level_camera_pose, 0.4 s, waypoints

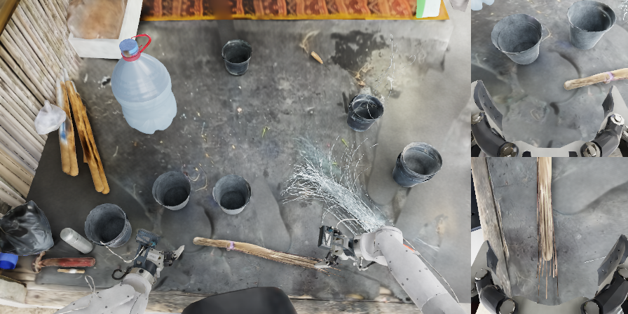R 264 1199 277, -74 66 14, 27 10 96, 125. L -241 1125 293, 30 42 86, 94 0 -33, 125. Camera 1352, -1 88 47, 100 1 0
R566800319426566514527510596125 L440781323530542586594500467125

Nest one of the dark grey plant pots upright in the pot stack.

R566800319426566514527510596126 L442784331525547585595503470116
